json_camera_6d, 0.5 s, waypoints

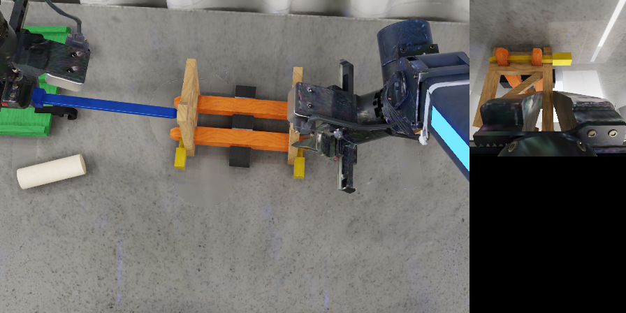R 88 -24 807, -68 21 70, -7 93 -35, 14. L -258 -79 756, 6 36 93, 11 -93 35, 22. Camera 834, 0 -35 -94
{"right": {"position": [0.088, -0.024, 0.807], "rotation": [0.728, 0.289, 0.622, -0.075, 0.935, -0.348], "gripper": 0.014}, "left": {"position": [-0.258, -0.079, 0.756], "rotation": [-0.992, -0.082, 0.097, 0.111, -0.931, 0.347], "gripper": 0.022}}

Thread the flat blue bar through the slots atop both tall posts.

{"right": {"position": [0.089, -0.023, 0.808], "rotation": [0.727, 0.297, 0.619, -0.078, 0.932, -0.355], "gripper": 0.000}, "left": {"position": [-0.242, -0.077, 0.756], "rotation": [-0.994, -0.074, 0.084, 0.099, -0.932, 0.350], "gripper": 0.000}}
